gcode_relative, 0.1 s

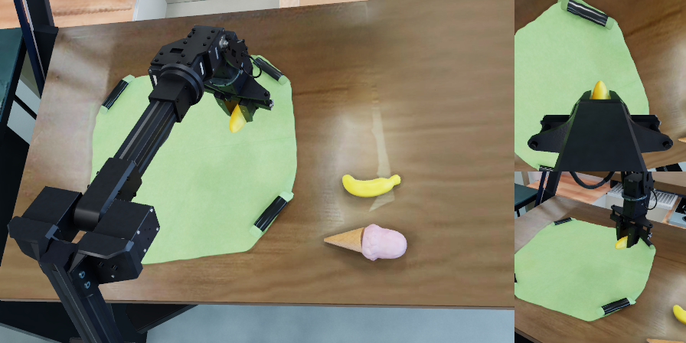R 382 -55 64, 0 1 -100, -30 -95 -1, 21. Camera -9 -261 730, 40 23 -89, 11 -97 -21

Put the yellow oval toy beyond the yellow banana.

G91 G1 X-0.8 Y-9.7 Z0.7 A0.1 B-0.2 C-4.1 S14.6
